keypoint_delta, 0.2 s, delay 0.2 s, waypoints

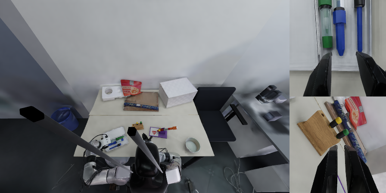R -9 887 359, -42 20 88, 50 -76 41, 6. L -312 957 302, 32 90 29, 40 16 -91, 27. Camera 1019, 0 75 66, 100 0 0

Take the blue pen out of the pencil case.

R509545476520440519516444505 L498498500503498506506499498
